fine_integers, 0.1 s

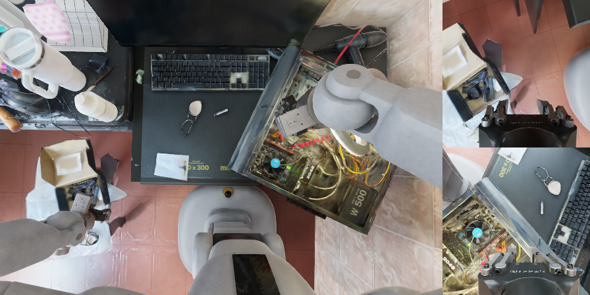R 408 -92 283, 6 13 -99, 91 41 11, 23. L 117 494 -25, 3 9 -100, -28 -95 -9, 53. Camera 295 74 971, 5 -2 -100, 2 -100 2
40840,-9196,28301,-16802,-26175,-2201,2294,11717,49391,-2509,-30198,4384,-324,5317

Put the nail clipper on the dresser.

40851,-9194,28299,-16808,-26174,-2206,2357,14151,44999,450,-30282,4530,-336,5428
